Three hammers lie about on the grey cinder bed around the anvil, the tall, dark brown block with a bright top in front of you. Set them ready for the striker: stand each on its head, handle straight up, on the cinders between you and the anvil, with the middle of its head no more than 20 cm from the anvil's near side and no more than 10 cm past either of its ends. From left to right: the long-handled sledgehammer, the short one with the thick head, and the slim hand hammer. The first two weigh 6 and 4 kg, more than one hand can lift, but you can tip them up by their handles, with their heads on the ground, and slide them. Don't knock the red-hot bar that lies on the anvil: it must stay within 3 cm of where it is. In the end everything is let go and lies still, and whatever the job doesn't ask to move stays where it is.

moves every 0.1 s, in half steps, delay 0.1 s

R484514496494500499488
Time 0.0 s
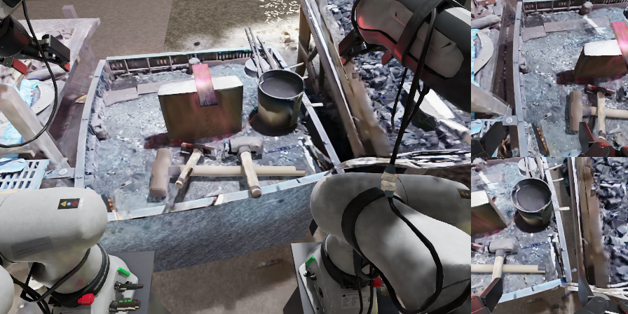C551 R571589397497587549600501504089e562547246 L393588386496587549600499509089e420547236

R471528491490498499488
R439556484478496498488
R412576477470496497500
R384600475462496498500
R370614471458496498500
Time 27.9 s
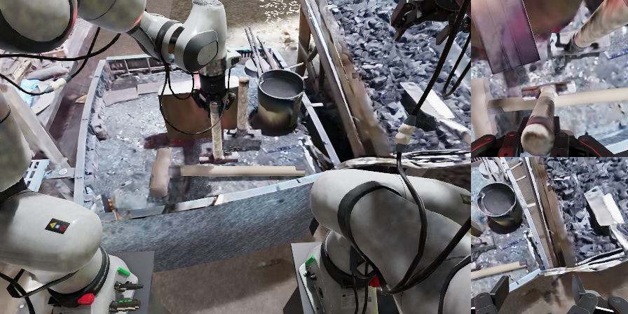C551 R592572391509591541598500480077e557542251 L484656423499600502600501492032e429529336

L627442536502494496490
L627442540502492496490
L627440542502492498490
L626438544502492498490
L626436544502494498490
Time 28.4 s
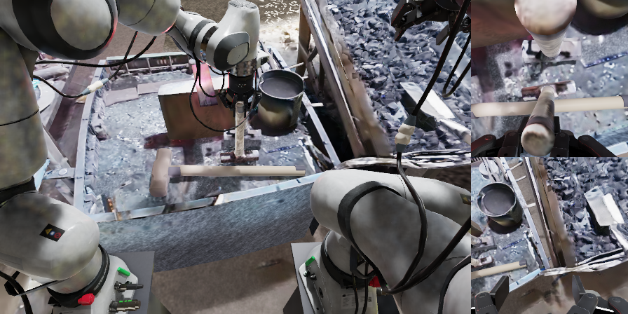C551 R592572391509591541598500480077e557542251 L505658427499600502600501496032e437537344

L626436544502494496490
L608448545502494496490
L590460545502496496490
L563470538
L541476534
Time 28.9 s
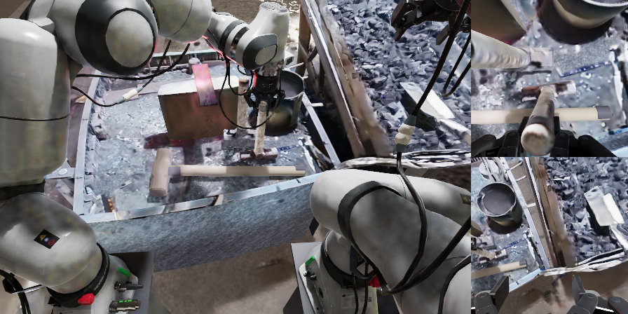C551 R592572391509591541598500480077e557542251 L522664433499600503600501498032e445547352

L526470525
L523472514
L521484508
L522494506
L522502506
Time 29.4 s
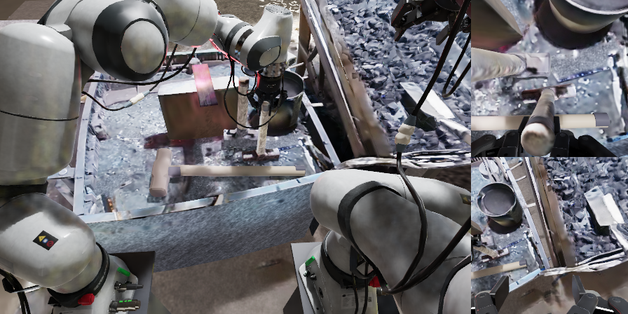C551 R592572391509591541598500480077e557542251 L523665436498600503600502499032e447551354

L522510506
L522510504
L522508504
L524508502
L524508500
L524508500
L524508500
L524508500
L524508500
L524508500
L524508500
L524508500
L524508500
L524508500
L524508500498498496540
L524508500498498496540
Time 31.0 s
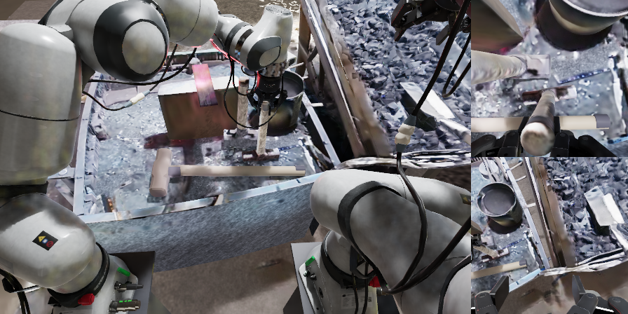C551 R592572391509591541598500480077e557542251 L523665436498600504600502499032e448551354

L524508500498498496540
L526504499498498496537
L518490500498500496526
L510480499500500498513
L502476498
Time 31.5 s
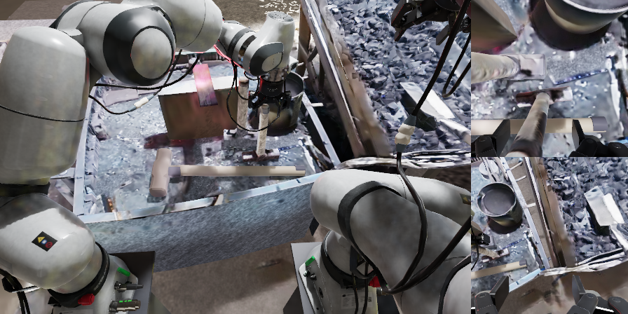C551 R592572391509591541598500480077e557542251 L526668437500600504600500499077e449554355

L497482494
L493488489
L489492485
L489492485
L491494487
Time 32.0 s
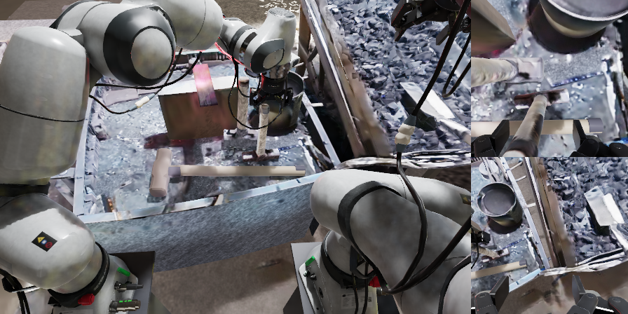C551 R592572391509591541598500480077e557542251 L527666438500600505600500499077e449553355

L491496489
L493500491
L495480491
L497460494
L499422494
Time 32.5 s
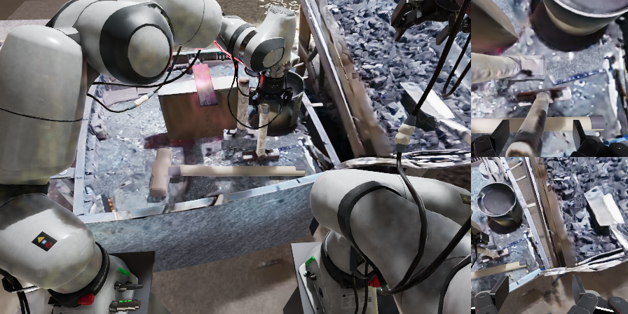C551 R592572391509591541598500480077e557542251 L526664436499600504600501499077e448551353

L499394494
L506388484500508496500
L512396475500514496500
L525434452503530494500
L533472431505544492500
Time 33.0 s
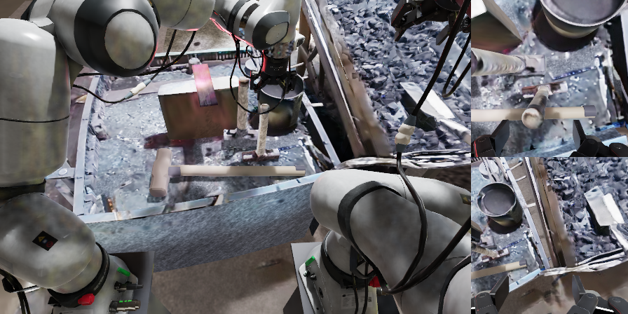C551 R592572391509591541598500480077e557542251 L527645433500600505600500495077e446544348

L541500410507556491500
L546510402511564489500
L546510398513566487500
L544504398515568487500
L544498400515570487500
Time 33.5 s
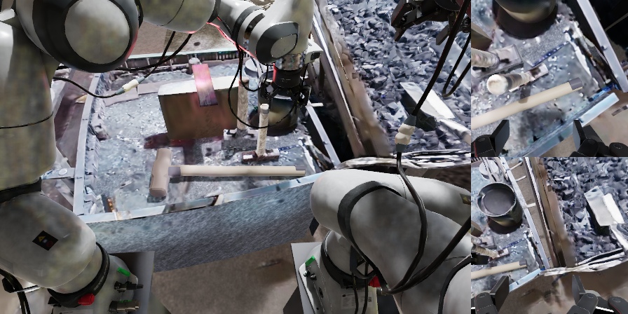C551 R592572391509591541598500480077e557542251 L537646413508599507591496459077e443536340

L544496402517570488500
L543500410517570488500
L544506418517570486500
L540530444517570486500
L536552465517570486500
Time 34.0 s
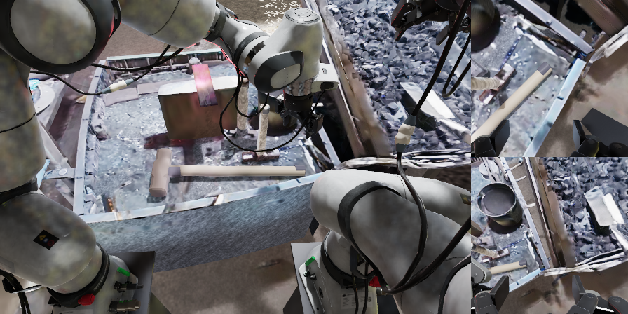C551 R592572391509591541598500480077e557542251 L545648393518598509565495424077e441532335

L527590507515568485500
L526624539515568485500
L527654573513562487487
L529674591511558487487
L533674600509552487487
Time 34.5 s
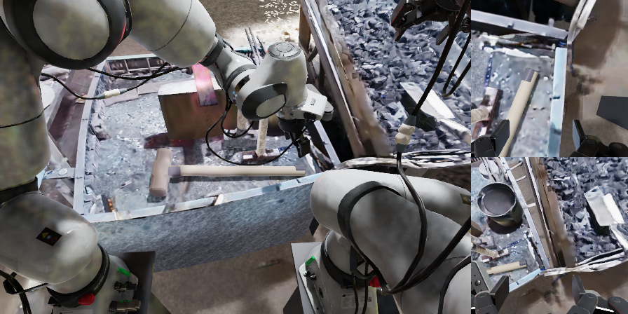C551 R592572391509591541598500480077e557542251 L544667394525596508530500405065e442539343

L538668604510548485500
L541636594507540487500
L540610582509532487500
L538574566509524489500
L537550552509518491500
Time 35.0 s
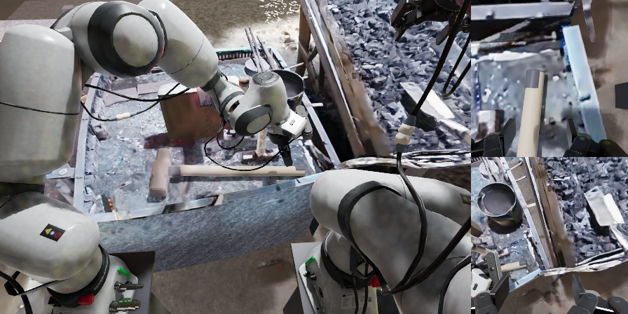C551 R592572391509591541598500480077e557542251 L544690405531595503509500400064e445555359

L532528539507512493500
L529514531507508495500
L526510525507506495500
L524510522507506495500
L522512520504506496500
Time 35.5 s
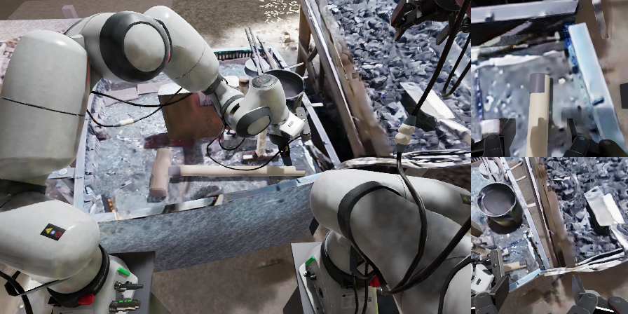C551 R592572391509591541598500480077e557542251 L545694409532595503505501400064e445561362

L522512520504506496500
L520512518504504496500
L517512512
L512510505
L508506501
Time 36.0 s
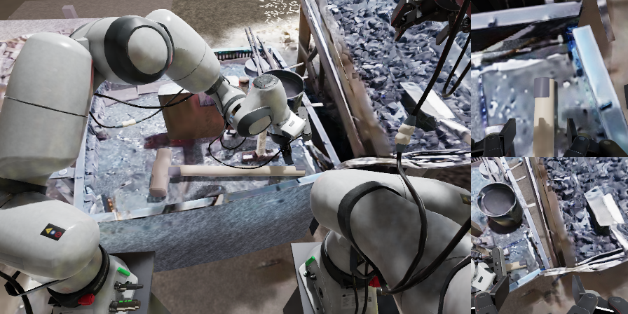C551 R592572391509591541598500480077e557542251 L547695411534594504503503400064e446563363

hold
L500496500
L498494500
L496494500
L494496499
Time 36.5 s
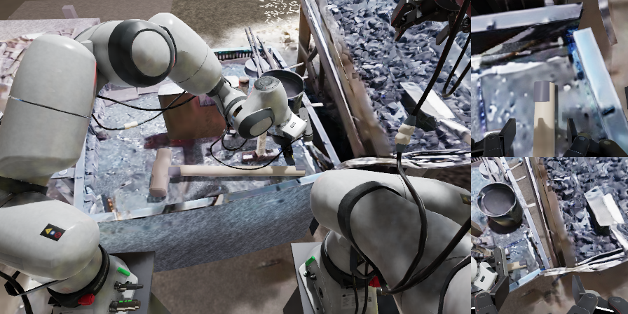C551 R592572391509591541598500480077e557542251 L549696411534594504503503400064e447565364

L494496499
L494496499
L494496499
L494496499
L500514502
L506532505
L516566506
L530596505
L536610505
L540614506
L535600509
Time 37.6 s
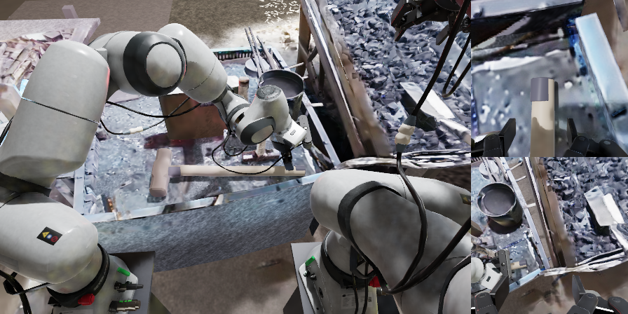C551 R592572391509591541598500480077e557542251 L550707411532594504502504400064e451571364

L529584513
L523564514
L517550514
L513534511500498498460
L511524509500498498460
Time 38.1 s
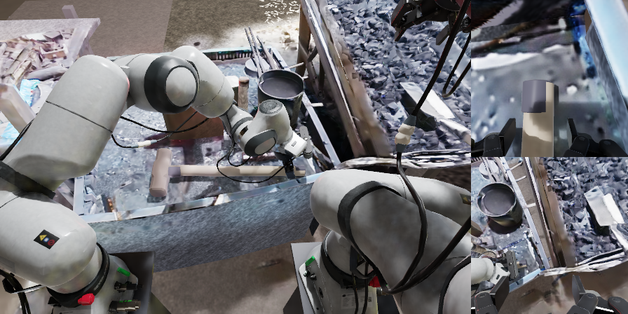C551 R592572391509591541598500480077e557542251 L553717411533594504503503400063e455581366

L509518507500500498460
L508516505500500498460
L508516501500500498461
L508516501500500498461
L508516501500500498461
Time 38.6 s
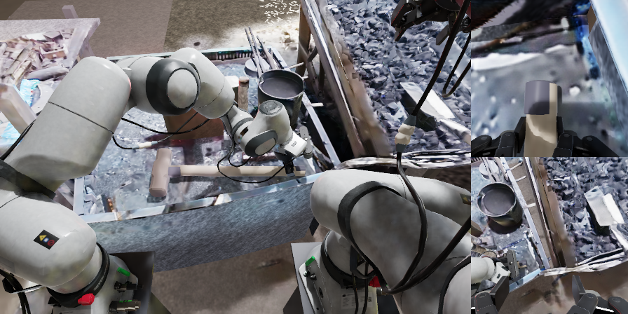C551 R592572391509591541598500480077e557542251 L553718412533594504503504400039e454581366

L508516503
L508516503
L508516503
L508516503
L506496499
L502476496500500496490
L499436492499502494490
L493396487499502492490
L484352478499504490490
L477318468499506490490
L466300457501508490490
L455290447501508492490
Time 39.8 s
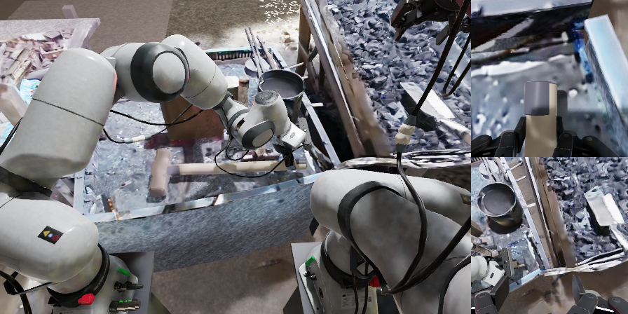C551 R592572391509591541598500480077e557542251 L552703412538592503503503400039e447572366

L445292444501508492490
L437298444501508494490
L431316449500506496490
L426334455500504498464
L500500500500500500474
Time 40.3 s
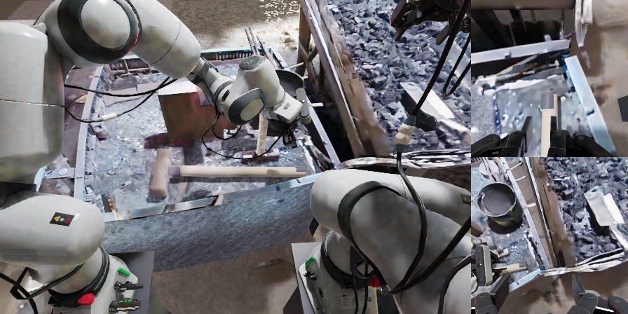C551 R592572391509591541598500480077e557542251 L547668410547588504500505400014e434553362

L500500500500500500486
L515528495
L519516488
L509504493
Le493504505
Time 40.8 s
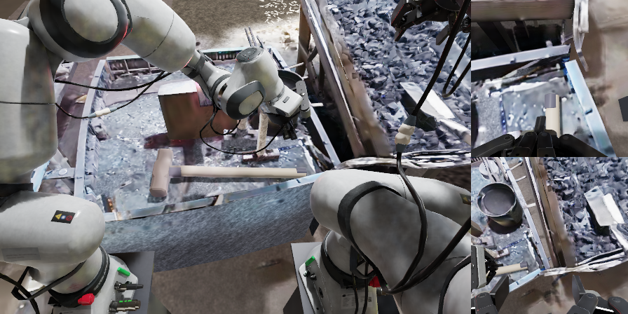C551 R592572391509591541598500480077e557542251 L547669410546588505499506400000e432550360

L498498496e492502503
L497500494
L497500494
L497500494
L497500494
L495500493
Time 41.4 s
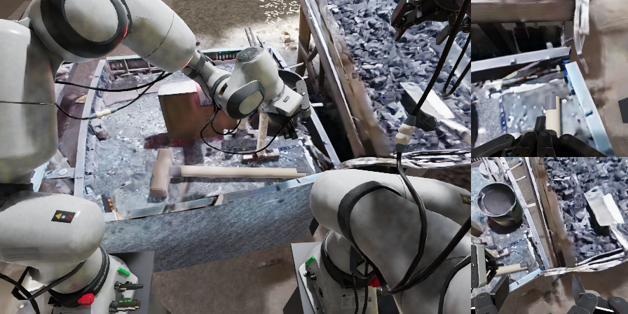C551 R592572391509591541598500480077e557542251 L548668411547588505500506400000e431550361

L494502495
L494502495
L494502495
L496502496
L496500496
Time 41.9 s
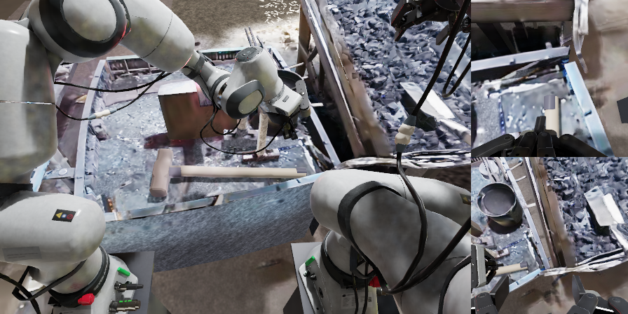C551 R592572391509591541598500480077e557542251 L548668410547588504499505400000e431551361

L496500498
hold
hold
hold
hold
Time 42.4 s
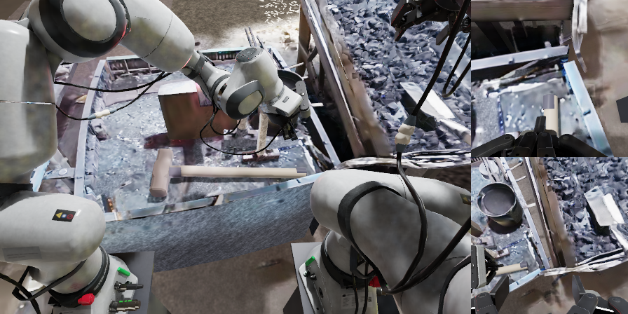C551 R592572391509591541598500480077e557542251 L547669410547588504499505400000e431551361

L500516500500500502540
L502536500498500504540
L508572501497498508540
L516604504495498510540
L525626506493498511535
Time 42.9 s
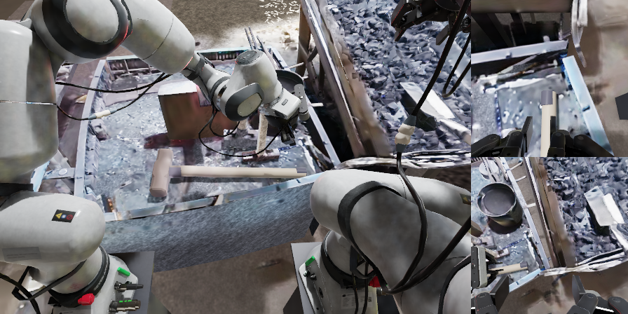C551 R592572391509591541598500480077e557542251 L545675409543590503500503400037e433554362

L539636512493498509523
L543640516493498509511
L540642520495498512500
L536624522495498510500
L532604521497498510500
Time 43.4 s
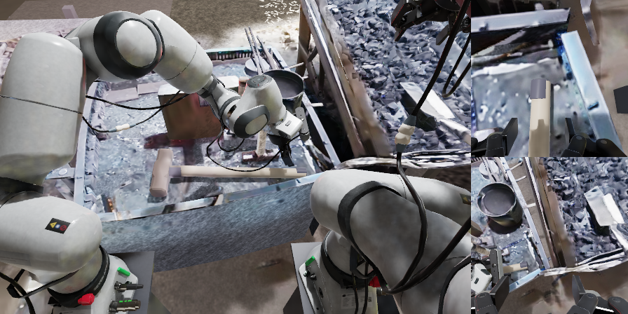C551 R592572391509591541598500480077e557542251 L548698407537593498501497400060e442566367

L528576521499498506500
L522554520
L518532520
L514518517
L511512515
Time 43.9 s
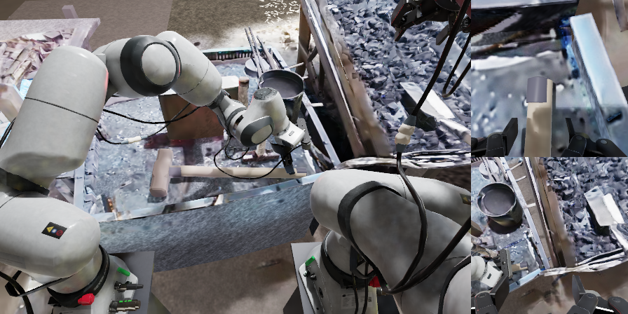C551 R592572391509591541598500480077e557542251 L550707409536593496503495400060e446575368

L511510513
L509512509
L509512507
L510510505
L506508503
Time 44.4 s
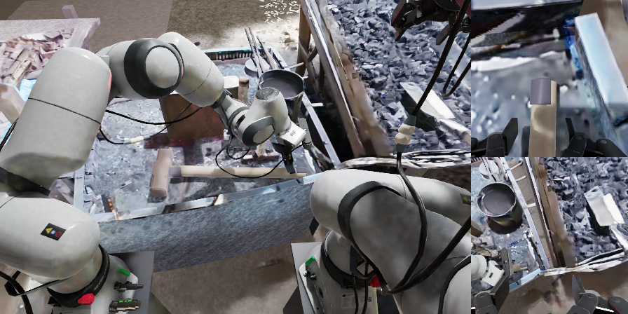C551 R592572391509591541598500480077e557542251 L551708410534594498502497400060e448576368

L502504502
hold
L496498502
L496496500
L498496500
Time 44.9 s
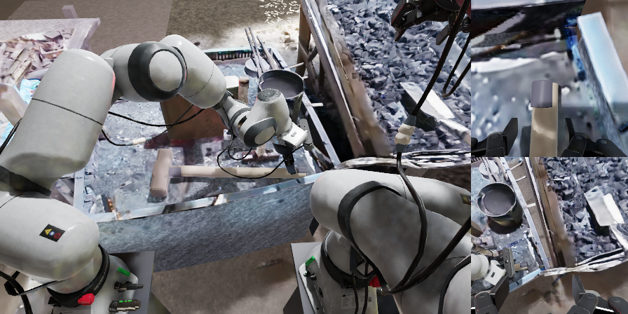C551 R592572391509591541598500480077e557542251 L552709410534594498502497400060e449578368

L498496498
L498496498
L498496498
L498496498
L498496498
L502512498
L506530497
L513546495
L516562498
L520564502
L522562504
L522548506
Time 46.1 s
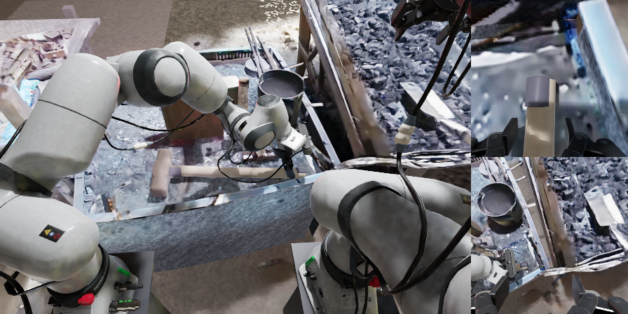C551 R592572391509591541598500480077e557542251 L552716409533594496503495400060e450582369

L519538508
L517528510
L517524510
L515520510
L513516507
